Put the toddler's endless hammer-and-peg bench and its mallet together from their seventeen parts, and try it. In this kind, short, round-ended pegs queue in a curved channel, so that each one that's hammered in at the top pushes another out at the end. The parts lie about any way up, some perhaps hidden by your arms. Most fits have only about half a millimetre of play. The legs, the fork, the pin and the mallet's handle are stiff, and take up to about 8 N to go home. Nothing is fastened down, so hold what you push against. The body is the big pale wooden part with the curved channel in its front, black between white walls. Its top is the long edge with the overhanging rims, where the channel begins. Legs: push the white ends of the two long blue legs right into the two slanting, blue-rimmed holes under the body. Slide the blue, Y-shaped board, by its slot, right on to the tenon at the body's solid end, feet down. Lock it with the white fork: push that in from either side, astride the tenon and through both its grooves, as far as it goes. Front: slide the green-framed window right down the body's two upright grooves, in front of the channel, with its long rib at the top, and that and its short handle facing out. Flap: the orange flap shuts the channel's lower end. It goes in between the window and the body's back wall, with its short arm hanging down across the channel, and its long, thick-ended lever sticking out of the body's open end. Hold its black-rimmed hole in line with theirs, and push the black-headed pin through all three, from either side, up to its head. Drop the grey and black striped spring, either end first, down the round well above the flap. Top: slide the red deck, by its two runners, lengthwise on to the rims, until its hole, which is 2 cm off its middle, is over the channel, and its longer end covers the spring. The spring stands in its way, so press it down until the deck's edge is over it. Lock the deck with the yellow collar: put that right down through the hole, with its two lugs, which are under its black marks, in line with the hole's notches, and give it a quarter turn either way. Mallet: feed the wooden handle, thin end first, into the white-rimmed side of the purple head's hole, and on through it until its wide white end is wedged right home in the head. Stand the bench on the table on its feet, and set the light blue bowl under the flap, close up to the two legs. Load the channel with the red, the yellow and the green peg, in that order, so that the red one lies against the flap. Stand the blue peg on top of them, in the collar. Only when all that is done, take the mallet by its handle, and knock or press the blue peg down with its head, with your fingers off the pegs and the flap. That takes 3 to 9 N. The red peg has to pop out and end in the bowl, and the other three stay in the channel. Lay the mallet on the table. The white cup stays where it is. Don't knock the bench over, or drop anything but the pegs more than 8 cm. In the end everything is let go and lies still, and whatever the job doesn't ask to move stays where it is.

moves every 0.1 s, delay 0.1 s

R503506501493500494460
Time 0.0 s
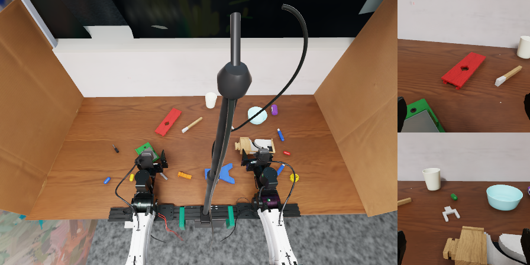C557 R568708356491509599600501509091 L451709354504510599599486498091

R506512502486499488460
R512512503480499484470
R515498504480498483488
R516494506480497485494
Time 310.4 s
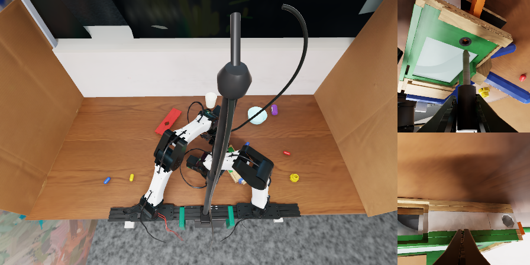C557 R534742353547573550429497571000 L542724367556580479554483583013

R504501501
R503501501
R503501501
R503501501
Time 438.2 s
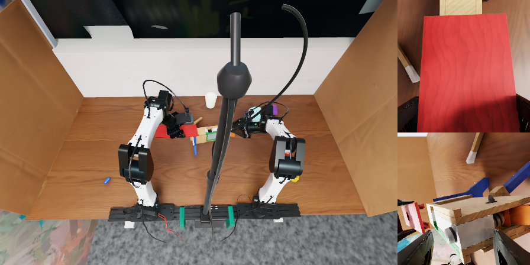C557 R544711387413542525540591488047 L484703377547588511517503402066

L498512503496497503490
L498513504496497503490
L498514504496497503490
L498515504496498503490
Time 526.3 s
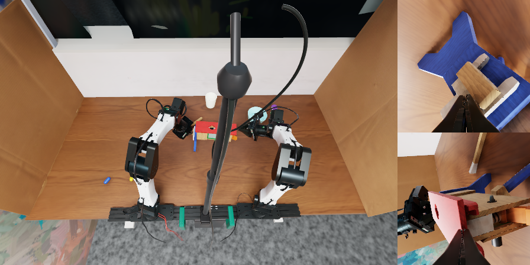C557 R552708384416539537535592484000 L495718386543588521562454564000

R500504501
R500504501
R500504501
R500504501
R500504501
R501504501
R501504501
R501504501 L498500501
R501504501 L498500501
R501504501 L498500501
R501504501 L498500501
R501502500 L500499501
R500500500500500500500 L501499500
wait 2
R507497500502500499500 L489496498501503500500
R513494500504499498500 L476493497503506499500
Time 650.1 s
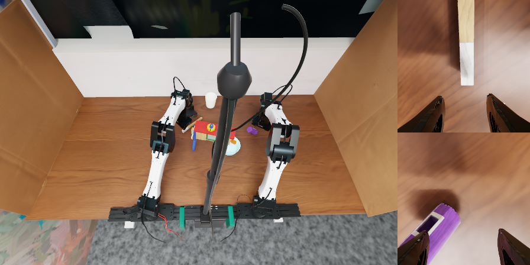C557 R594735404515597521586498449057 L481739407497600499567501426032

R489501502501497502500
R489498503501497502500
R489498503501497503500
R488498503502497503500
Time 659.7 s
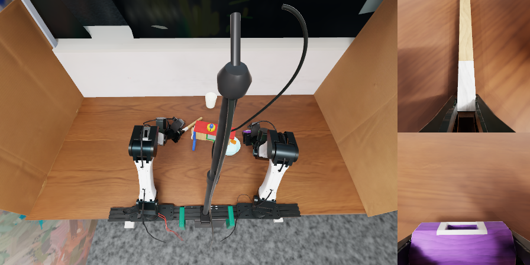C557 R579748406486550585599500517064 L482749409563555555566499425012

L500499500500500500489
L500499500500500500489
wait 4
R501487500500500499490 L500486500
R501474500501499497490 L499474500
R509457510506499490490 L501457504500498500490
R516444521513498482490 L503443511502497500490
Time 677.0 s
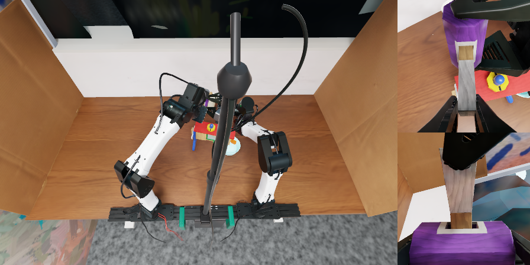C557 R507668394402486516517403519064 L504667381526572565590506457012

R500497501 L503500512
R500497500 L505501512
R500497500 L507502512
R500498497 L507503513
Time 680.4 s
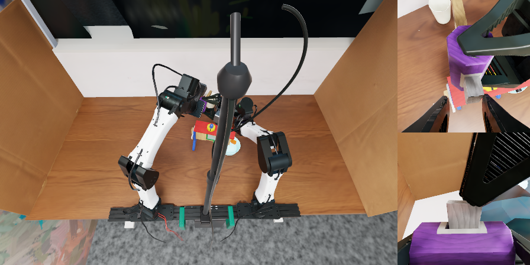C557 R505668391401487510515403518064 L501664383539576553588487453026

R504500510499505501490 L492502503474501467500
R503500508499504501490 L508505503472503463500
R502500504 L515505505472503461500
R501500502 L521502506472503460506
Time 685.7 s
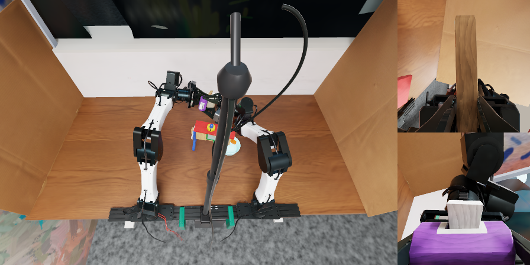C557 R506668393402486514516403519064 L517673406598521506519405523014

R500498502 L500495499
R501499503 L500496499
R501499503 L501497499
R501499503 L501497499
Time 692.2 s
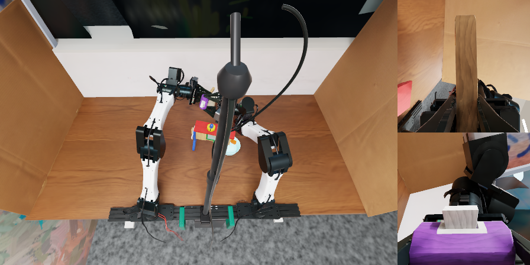C557 R507666394403485516518403517064 L519670409597522504521403515014

R474492456508479495490 L500540535499493508490
R473493454507478494490 L501542533499494508490
R474493454507478494490 L498540533501492507490
R474493454508478494490 L495537533503490506490
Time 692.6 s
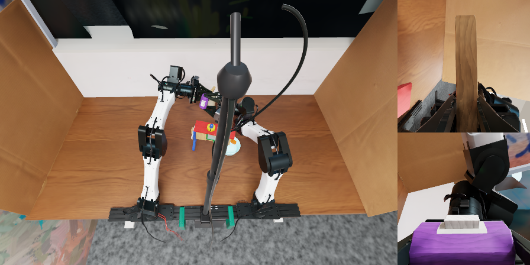C557 R507666394403484517518403516064 L520670410597523503522404515014

R474493453508478494490 L492539532501488508490
R473493452506477495490 L489541531498485510490
R473492453506477495490 L491543529497487511490
R474492454506478495490 L494544528495489512490
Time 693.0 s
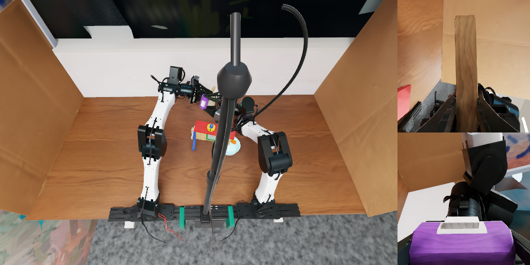C557 R507666394402484516518403515064 L520670410598521504520403514014

R474493455506479495490 L495543530496490510490
R474493456507479495490 L497540531500491508490
R482496469505485496490 L499531524500494505490
R490500482503491497490 L500522516500497503490
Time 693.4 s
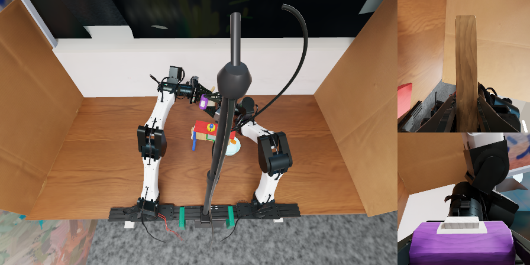C557 R507666394402484515518403516064 L519670410597523504522404515014

R495502492500496498490 L501514509500500501490
R501505502498500499490 L502506503500502498490
R500505501 L502506503
R500505500 L502507503
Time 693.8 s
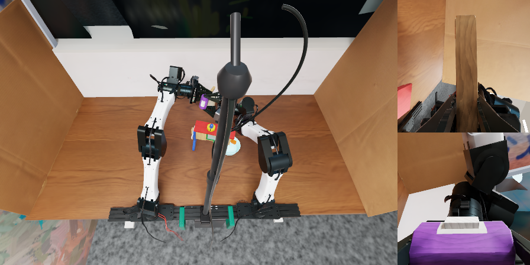C557 R507666394402485515518403516064 L520670410597522504521403515014

R499504500 L501507503
R499504500 L501507503
R498504499 L501507502
R498504500 L500507503
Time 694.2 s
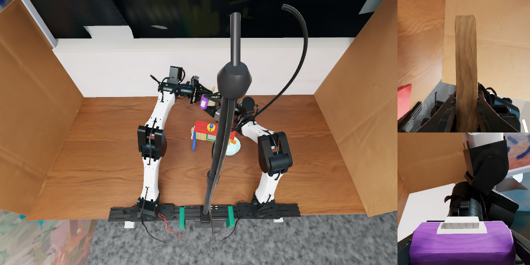C557 R507666394402485516517403516064 L520671410597522504521403515014

R498503499 L500506502
R498503499 L500506502
R498503499 L500506503
R498503499 L500506503
R498503499 L500506502
R499502499 L500505502
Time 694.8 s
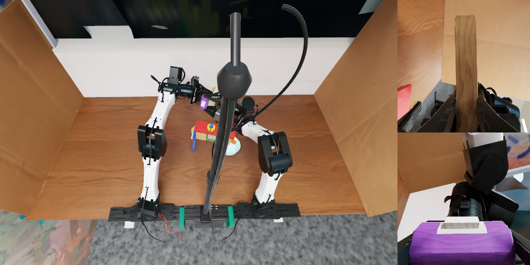C557 R507666394402485516517403516064 L520671410598522504521403515014

R499502499 L500505502
R499502499 L500505502
R499501499 L500504502
R499501499 L500503502
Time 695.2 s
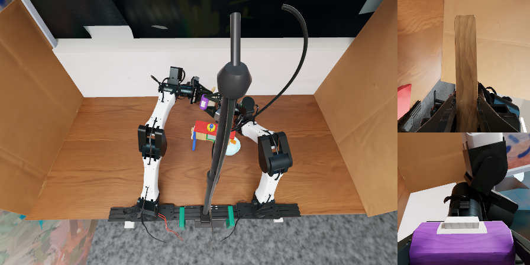C557 R507667394402486516517403517064 L520671410598521503520403515014

L499503502
L499502502
L500501502
R499499498 L500501502
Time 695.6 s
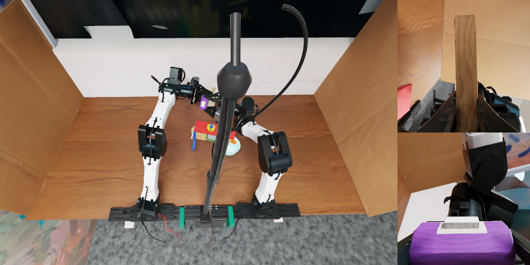C557 R507667394402486516517403517064 L520672410598521502520403516014

R499499498
R499498498
R499499498
R492496487502494499490 L499508508501498502490
R486493476504489498490 L498516515500495504490
R480491466506484497490 L497524521500493505490
R474488455508480496490 L497532528500490507490
R474488454509479496490 L497532529501489508490
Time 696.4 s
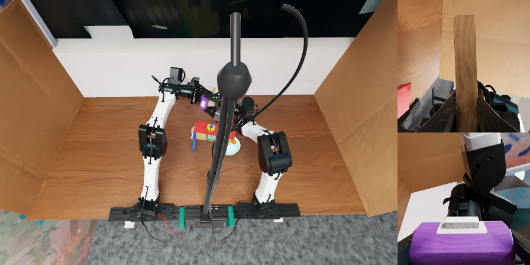C557 R507667395402485516517403518064 L520672411598519500519403516014

R473488452509478496490 L497533531502488508490
R473488452509478495490 L495536530500487510490
R473489451508478495490 L494540528496487512490
R473488451508478495490 L494539528497486512490
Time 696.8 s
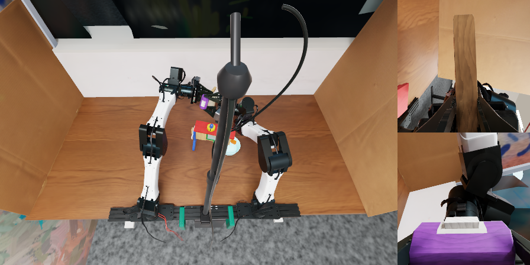C557 R507667395403485517518403518064 L520672411598518499518403516014

R473487451509478495490 L495534529500487511490
R481491464507483496490 L498525521501490508490
R489493476505489498490 L500516513501493506490
R495496487503494499490 L500507505501496503490
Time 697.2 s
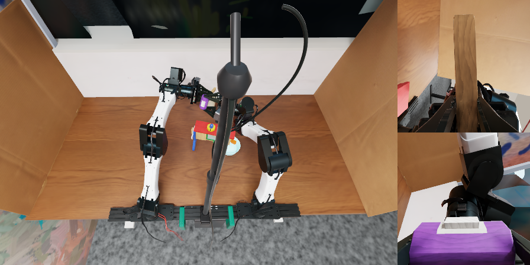C557 R507667395403485517518403518064 L520672411598518499518403517014

R500499497501499499490 L501499499501499501490
R500499497
R499498496
R499498496
R499498496
R499498496
R499498496
R499498496
R499498496
R499498496
R499498496
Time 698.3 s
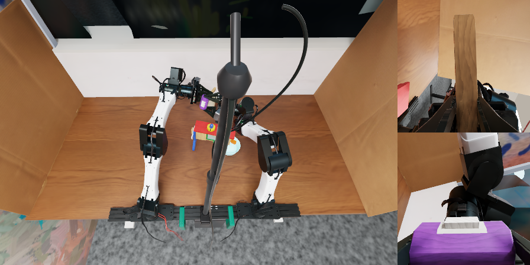C557 R507668395402485517518403518064 L520672411598518499518403517014

R499498496
R499498496
R499498496
R499498496
R499498496
R499499498
R500500500500500500490
R500500500500500500514
R500500499500500500514
R500499501501501500510
R506496512502508502500 L502495493497501499490
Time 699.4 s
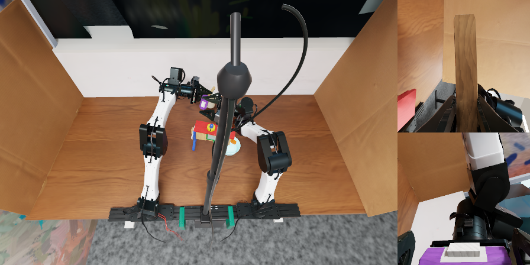C557 R505669390401489506512403522076 L520674413598521503520403513014

R508494518503511503500 L503493490496502498490
R508493520503513504500 L503492490496502498490
R526494518499513505500 L503488489497503497490
R544495514495512505500 L503485489498504497490
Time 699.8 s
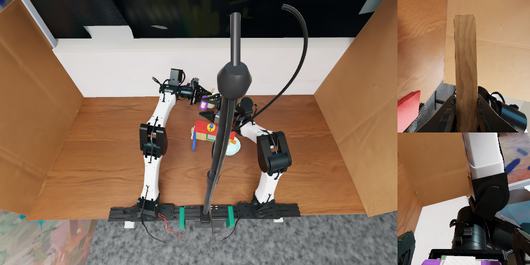C557 R505669389401489506512403520076 L520676413598521503520403516014

R556492526483518507500 L502486492501503498490
R558488537473524510500 L501487495505502499490
R552485541470528512500 L506489497517501501490
R550484543470530513500 L511491497527502504490
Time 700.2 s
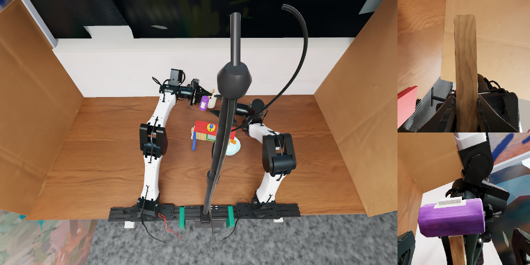C557 R521669396404489524520410539076 L520676413598520501520403516014

R551488543471532513500 L517494496536502507490
R553491542472533513500 L521495495542501509490
R554494537474534512500 L521494495545501510490
R556495534474534512500 L519494495546501510490
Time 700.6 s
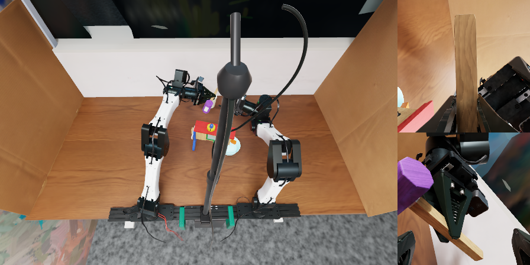C557 R534670406413495550539432562076 L526678411596526506526405483014

R559498528475534511500 L517495497546501511490
R561500525475535510500 L516497497545501512490
R563501519476535509500 L515496497546500512490
R563501515478535509500 L515494497546501512490
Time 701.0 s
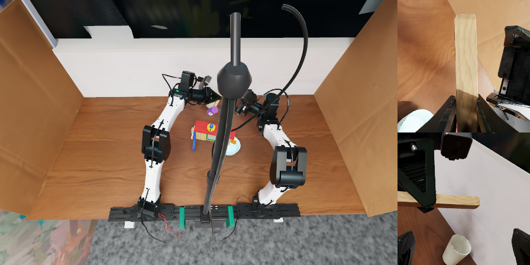C557 R548676410430511570561460568076 L533679409594531515534423446014

R565500509480536508500 L513492496545500513490
R565501503480536507500 L512491496545500514490
R565502496480536505500 L510490495545500514490
R565502491480536504500 L510489496545500515490
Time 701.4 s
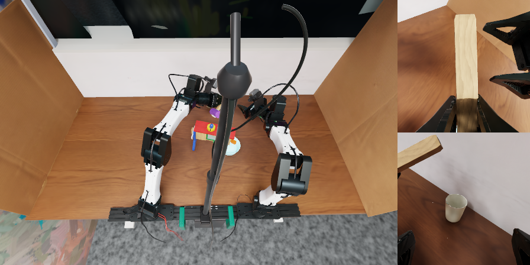C557 R563684408450532581582486556076 L538680407591534526539455420014

R565502485481537503500 L508489496545500515490
R565502480481537502500 L507488495545499516490
R563503472481537501500 L505488494544498516490
R561503467481537500500 L504486494544498517490
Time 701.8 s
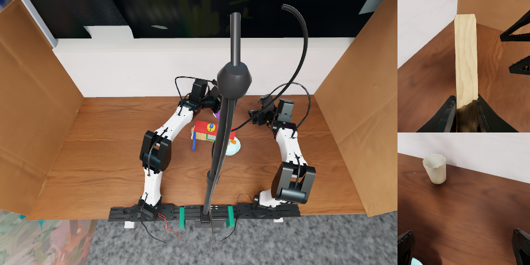C557 R578692398472555579595505530076 L542679404587533537540497408014

R559502459481537498500 L502485493543497517490
R557501454481537497500 L501485493543497518490
R554500447481537495500 L499485492542496519490
R551500443481536494500 L497484491542495519490
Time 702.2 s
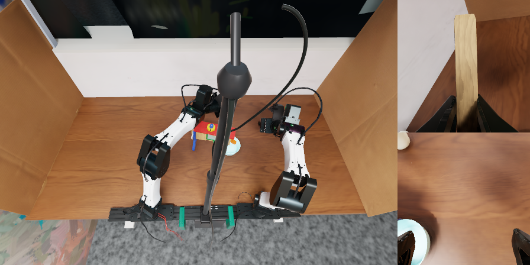C557 R590699380493576564599513496076 L545677401583529548536538415014

R545497442482533492500 L495484490542494520490
R540495444483530491500 L494484490542493521490
R532492452486523492500 L492485489541492522490
R526491459489518492500 L490487488540491522490
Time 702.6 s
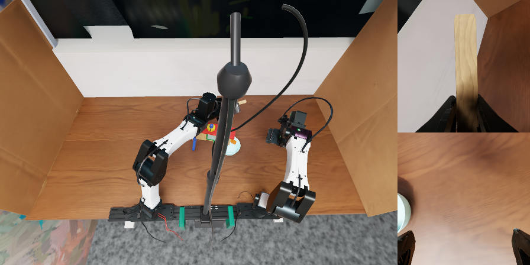C557 R597702360506590543594509468076 L545675396578521559527574438014

R522489476494512492500 L487490487539490523490
R520488490498508491500 L485491486539488523490
R519489497500506492500 L483497485537487523490
R517490498500505492500 L481503483535486523490
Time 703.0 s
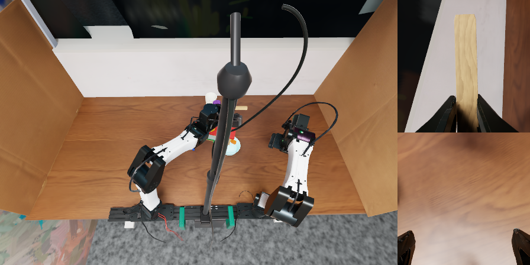C557 R598702354510592538592506462076 L544673389571510570513595472014

R516490498500504493500 L481517483528488520490
R516490498500504493500 L483528483522489517490
R514491499500504494500 L488537489512492510490
R509495499499502495500 L493540494504495504490
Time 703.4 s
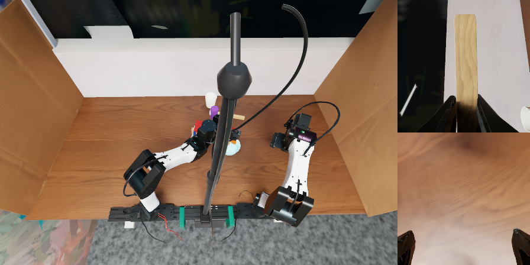C557 R601700354514591538591503459076 L540681382565502576501600497014

R505498499499501497500 L496528501501497502490
R503500499 L499523503498497503490
L500515504499497503490
L500508503500497502490
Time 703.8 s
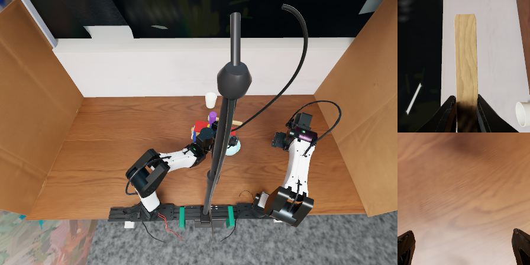C557 R602699354518591538591500458076 L539686382565501576501600498014

L500508503500497502490
L500509503499497502490
L500508503500498502490
L500505502
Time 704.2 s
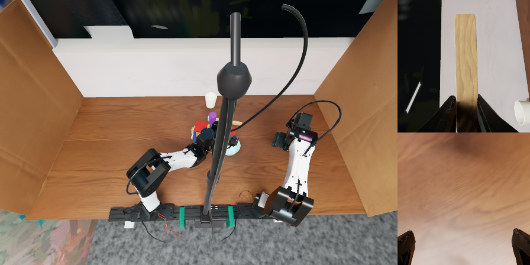C557 R602699354518591538591500458076 L539687382564502577500600497014

L500502501
hold
hold
hold
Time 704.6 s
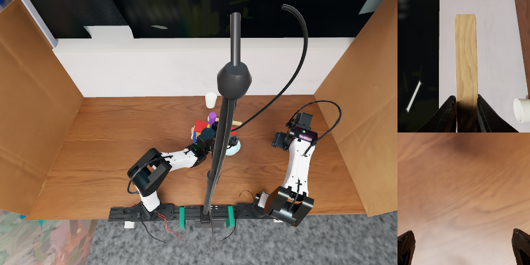C557 R603699354518591537591500458076 L539688382563502578499600498014

L499506500
L499512501
L499519500
L499523500499501501490
L499522500
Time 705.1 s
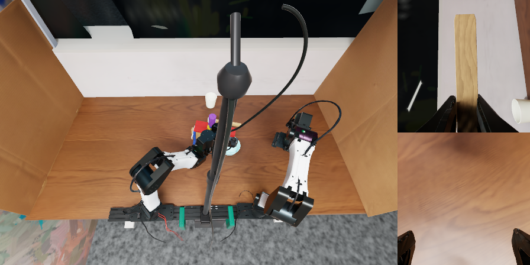C557 R603699354518591537591500458076 L539691382563500578500600500014

L499526500498502501490
L499532500496502502490
L499538500494503503490
L500536500493503504490
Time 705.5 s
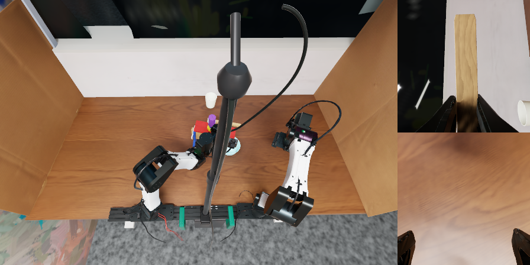C557 R603699354518591537591500458076 L539692382563495577503600505014

L500531499493503504490
L499517500495502501490
L499516500494502501490
L499516500494502501490
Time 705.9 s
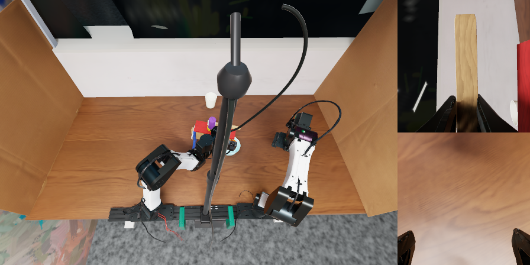C557 R603699354518591537591500458076 L539696382564497577500600503014

L499516500494502501490
L499515500495501501490
L499515500495501501490
L499515500495501501490
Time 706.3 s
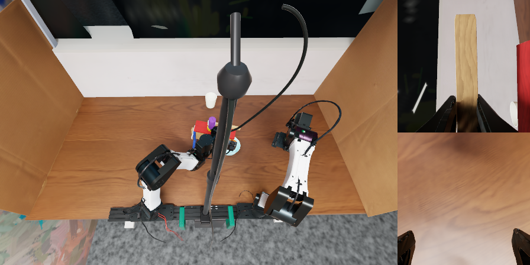C557 R603699354518591537591500458076 L539696382564498576500600503014

L499515500495501501490
L499515500495500501490
L499514500495500501490
L499514500495500501490
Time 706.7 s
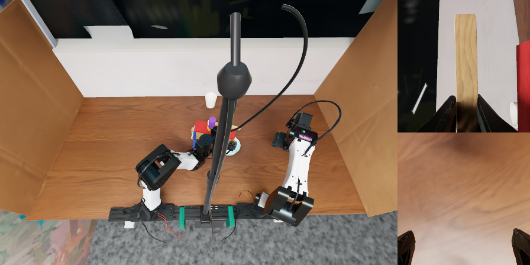C557 R603699354518591537591500458076 L540696382565498576501600503014

L499514500495500501490
L498514500495500501490
L499513500495500500490
L499513500495500500490
L498513500495500501490
L498513500495500501490
L498513500496500501490
L498513500496500501490
L498513500496500501490
L499492499498500500490
L501471498500501500490
L504448497501504497490
L507426495503507493490
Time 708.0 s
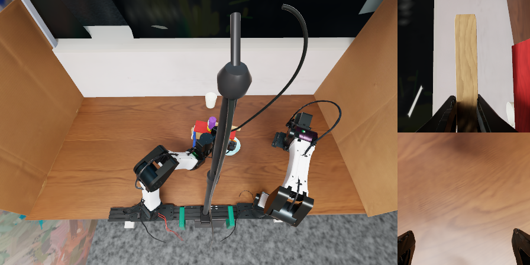C557 R603699354518591537591500458076 L540697382566506575495600497014

L508401491506512487490
L509375487510515482490
L502360482512516480490
L496361477511516480490
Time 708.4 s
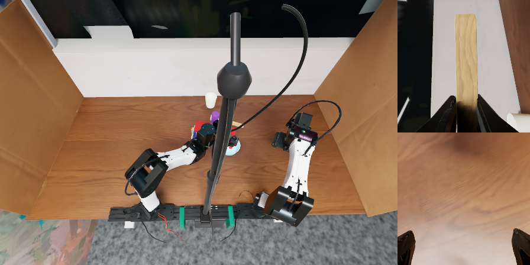C557 R603699354518591537591500458076 L543680380574506566500600491014

L488399472501511487490
L483434469493507494490
L481479472487500502490
L481503479487495505490
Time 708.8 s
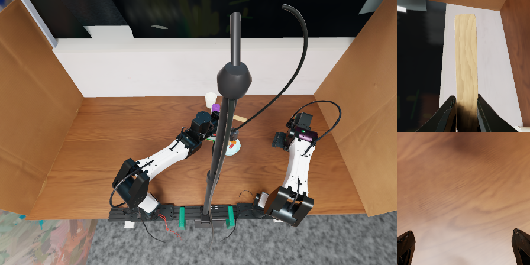C557 R603699354518591537591500458076 L539671373579519559497596473014

L480518482486492506490
L480531481484491507490
L477537481481489505490
L476537483479487503490
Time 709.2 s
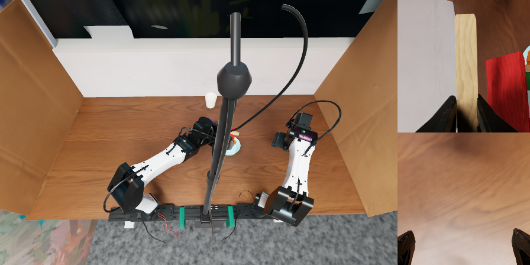C557 R603699354518591537591500458076 L532693366569548554486582445014

L474533485477484500490
L475529487477482498490
L476525489477480496490
L477523490477478495490
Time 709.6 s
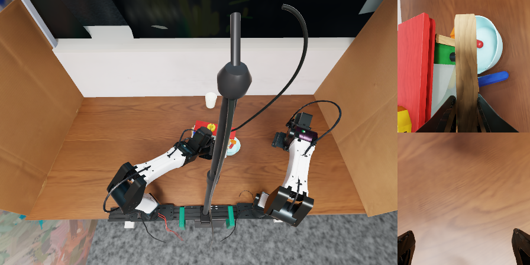C557 R603699354518591537591500458076 L523714358556570544492557418014

L477521493477476494490
L478521494477475494490
L480521493478474495490
L482522492478474495490
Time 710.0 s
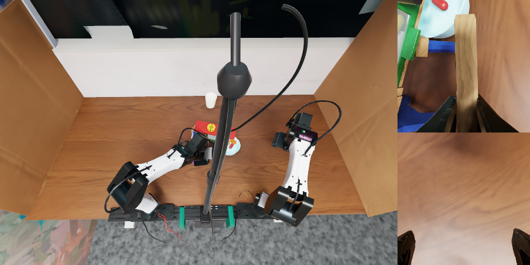C557 R603699354518591537591500458076 L513727353544583534517530406014

L482521491479474496490
L482520491479474496490
L483518491482477498490
L485516492485480499490
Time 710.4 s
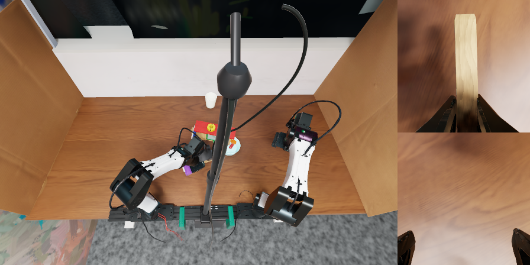C557 R603699354518591537591500458076 L505738347534591521544505410014

L492517496492487499490
L497520501498494498490
L502515505502499498490
L504507508505502498490
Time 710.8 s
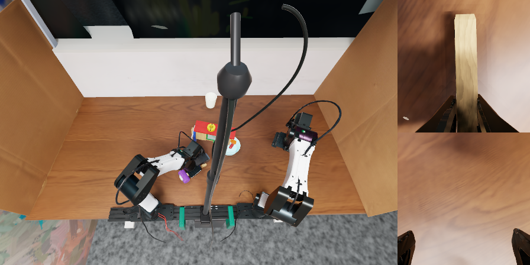C557 R603699354518591537591500458076 L500749343529595514555495416014

L507500511506503497490
L507500511506503497490
L506501509505503498490
L504503507505503499490
